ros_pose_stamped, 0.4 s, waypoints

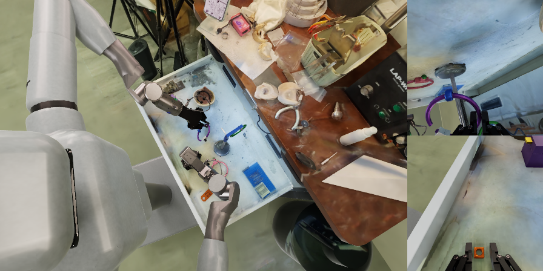R 219 109 13, -35 70 -63, 89 45 1, 23. L 340 179 117, 62 -45 -64, 72 66 24, 6. Camera 244 -56 924, 8 23 -97, 94 -34 0
right_pose: {position: {x: 0.2194, y: 0.1094, z: 0.0129}, orientation: {x: -0.471, y: -0.769, z: -0.230, w: 0.365}}
right_gripper: {position: 0.0234}
left_pose: {position: {x: 0.3396, y: 0.1793, z: 0.1172}, orientation: {x: 0.409, y: 0.807, z: -0.067, w: 0.420}}
left_gripper: {position: 0.0062}

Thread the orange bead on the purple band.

right_gripper: {position: 0.0000}
left_pose: {position: {x: 0.3397, y: 0.1793, z: 0.1172}, orientation: {x: 0.409, y: 0.807, z: -0.066, w: 0.420}}
left_gripper: {position: 0.0000}
